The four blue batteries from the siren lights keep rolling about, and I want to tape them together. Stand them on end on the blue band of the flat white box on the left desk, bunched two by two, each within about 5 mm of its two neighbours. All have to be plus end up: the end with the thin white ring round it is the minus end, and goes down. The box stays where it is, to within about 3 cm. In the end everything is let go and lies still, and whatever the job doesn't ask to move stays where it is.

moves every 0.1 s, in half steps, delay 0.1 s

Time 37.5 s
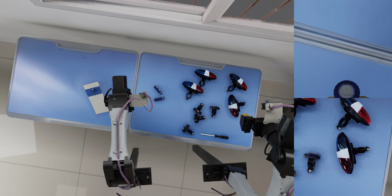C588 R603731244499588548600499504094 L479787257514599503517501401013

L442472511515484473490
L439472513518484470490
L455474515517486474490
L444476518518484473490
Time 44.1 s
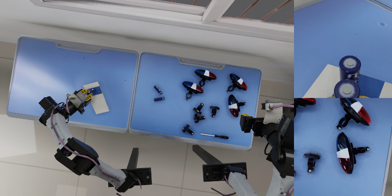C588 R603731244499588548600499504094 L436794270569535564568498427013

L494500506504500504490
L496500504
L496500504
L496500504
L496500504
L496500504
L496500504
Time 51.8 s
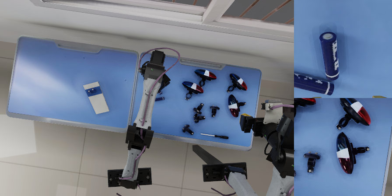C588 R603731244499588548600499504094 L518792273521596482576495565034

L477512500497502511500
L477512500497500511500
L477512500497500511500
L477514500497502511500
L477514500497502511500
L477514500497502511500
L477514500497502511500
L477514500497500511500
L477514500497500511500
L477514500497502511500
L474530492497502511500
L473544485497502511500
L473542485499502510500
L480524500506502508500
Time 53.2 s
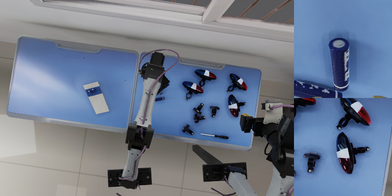C588 R603731244499588548600499504094 L516800269519595475576502565034

L486504517516502507500
L486500517516502507500
L486500511511502508500
L489502511509502508500
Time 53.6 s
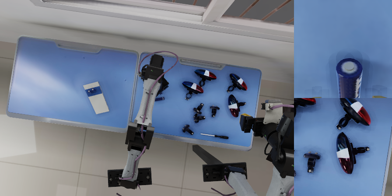C588 R603731244499588548600499504094 L517803269520595478576499565034

L489504511509502508500
L487508507506502508500
L487512504504500510500
L487508504504500510500
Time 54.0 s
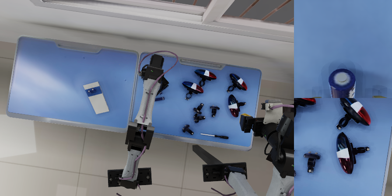C588 R603731244499588548600499504094 L517804271520596480576497565034

L484506504504500510500
L484504504504500510500
L483504503503502508500
L484504504503502508500
L483504503503502508500
L486504503503502508500
L486504503503502508500
L486504503503502508500
L486504503503502508500
L486504503503502508500
L486504503503502508500
L487502502503502508500
L489504503503502508500
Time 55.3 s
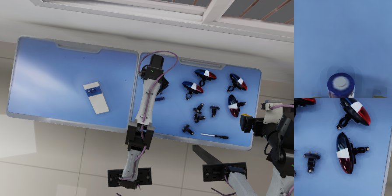C588 R603731244499588548600499504094 L517804271520596480576497565034

L489502503501500507500
L490502502501500507500
L490502502
L490502502
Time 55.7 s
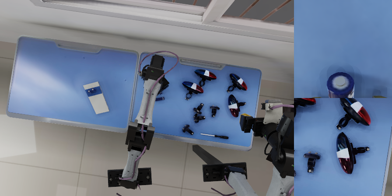C588 R603731244499588548600499504094 L517804271519596481577498564034

L490502502
L490502502
L490502502
L493502501
L493502501
L496502501
L497502500
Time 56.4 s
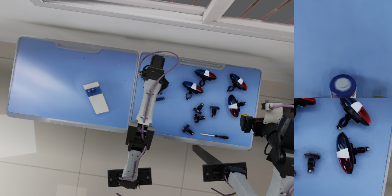C588 R603731244499588548600499504094 L516805271517597481577499564034

hold
L497502500500500500474
L497502500500500500474
L500502500500500500486
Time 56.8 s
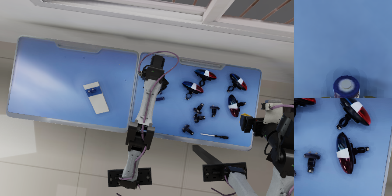C588 R603731244499588548600499504094 L516805271516597481577500564017

L501502501500500497495
L501502501500500497495
L501502501500500497495
L501486501503500500490
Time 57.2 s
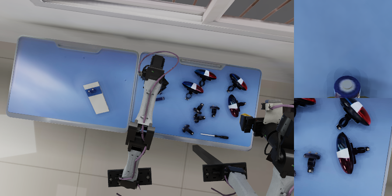C588 R603731244499588548600499504094 L516805271516597481577500564013

L501470501504500501490
L497444500510502507490
L494416500516506510490
L476404496527508515490
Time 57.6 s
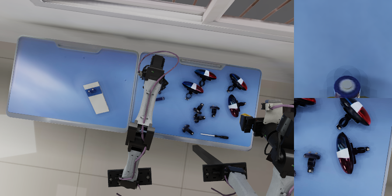C588 R603731244499588548600499504094 L514802272512598485577501563013

L460402489533510521490
L446422484538512524490
L439438496543514525490
L431456502546516525490
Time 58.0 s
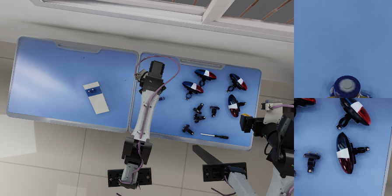C588 R603731244499588548600499504094 L506790267500600500580500560013

L428462511548518525490
L420464514551518525490
L411462519554516525490
L439466528543512517490
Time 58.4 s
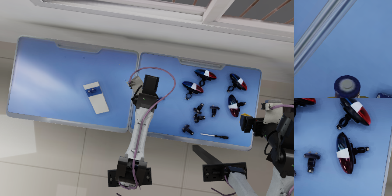C588 R603731244499588548600499504094 L495788262489598516584501554013

L441466529544512518490
L438470529547516518490
L446476518538512515490
L437466522541512515490
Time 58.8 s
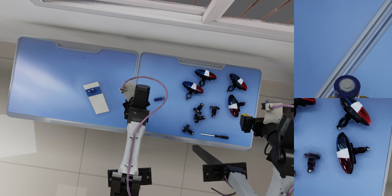C588 R603731244499588548600499504094 L483787259480592533587501549013

L434462530548514516490
L442468525541514515490
L437464522544514518490
L435458529550518518490
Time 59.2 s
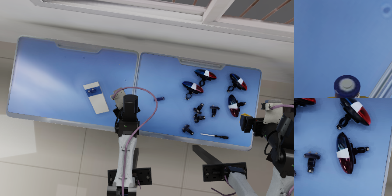C588 R603731244499588548600499504094 L473787258475584548589501546013

L445462525544516515490
L441454526548518516490
L442448533554522516490
L456452530545520514490
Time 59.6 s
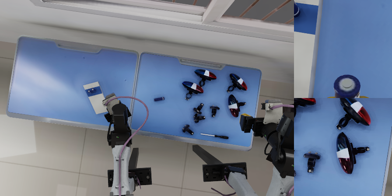C588 R603731244499588548600499504094 L461787255470574561590501543013

L451446530551522516490
L451438533557526519490
L441440523562528522490
L438432523565528525490
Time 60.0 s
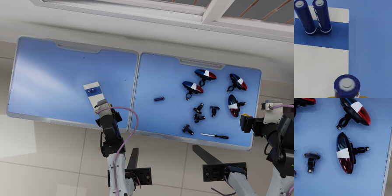C588 R603731244499588548600499504094 L451788252469564571592501540013

L447426540571532528490
L452430551571534530490
L475436551557532525490
L489436557551530525490
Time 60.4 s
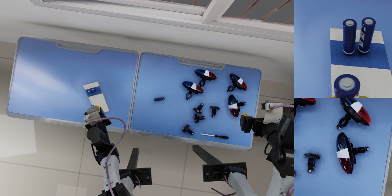C588 R603731244499588548600499504094 L440789252469546583593499536013

L498432562548526522490
L494448558543522519490
L491456550537518517490
L492444543534514517490
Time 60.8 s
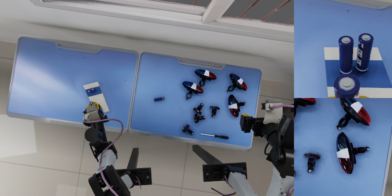C588 R603731244499588548600499504094 L438790257474533591596499528013

L495444537528512514490
L500452528520510511490
L503468523513510507490
L503480520509510503490
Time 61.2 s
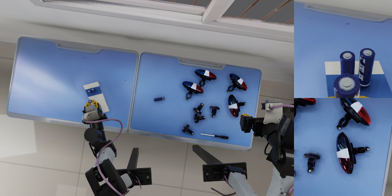C588 R603731244499588548600499504094 L438788259474527593596500527013

L504486518506510503490
L504488518504510501490
L503488517504510501490
L503484517507510501490
L503480520509508503490
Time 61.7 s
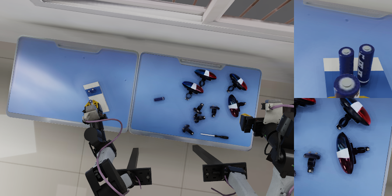C588 R603731244499588548600499504094 L438789259475529592596499526013

L502478518510508504490
L502478518510508504490
L502480518510508504490
L502478518510508504490
L502478518510508504490
L502478518510508504490
L502478518510508504490
L502476518510508504490
L502478518510508504490
L502478518510508504490
L502478518510508504490
L502478518510508504490
L502476518510508504490
L500478517510508504490
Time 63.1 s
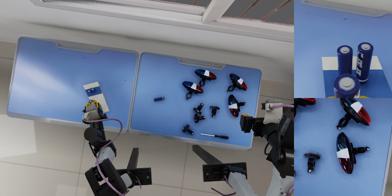C588 R603731244499588548600499504094 L438789259476529592597499526013

L500480514507506504490
L500484508506504503490
L500486508506504503490
L500486508506504503490
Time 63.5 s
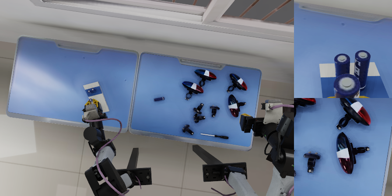C588 R603731244499588548600499504094 L438788260477528593597499524013

L499486507506504503490
L499488507504502504490
L499488507504502504490
L499488507504502504490
L497498517504502504490
L496508527506502503490
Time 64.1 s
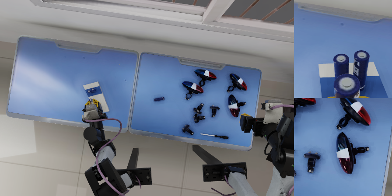C588 R603731244499588548600499504094 L438788260477528593597499524013

L495506526506502503490
L495504526507502504490
L496494524509500506490
L496494524509500506490
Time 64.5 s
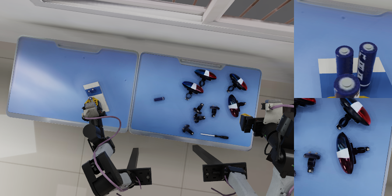C588 R603731244499588548600499504094 L437792263477529593597499524013

L497498520507500504490
L496498518507500504490
L497498517507500504490
L500498517507502504490
